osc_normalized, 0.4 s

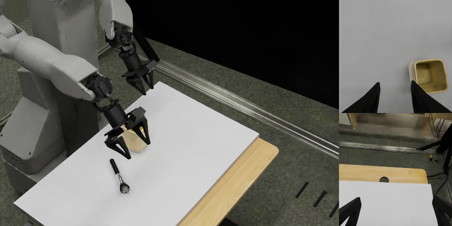R 584 -296 324, 76 -10 -64, -2 -99 14, 89. L 370 21 217, 57 -2 -82, -7 -100 -2, 40. Base. Camera 1332 -1147 1581, -42 57 -70, 80 59 0

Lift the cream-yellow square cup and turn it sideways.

[0.000, 0.000, 0.000, 0.000, 0.000, 0.000, -0.98, -0.047, -0.057, -0.030, -0.001, 0.010, 0.008, 0.10, 0.000, 0.000, 0.000]
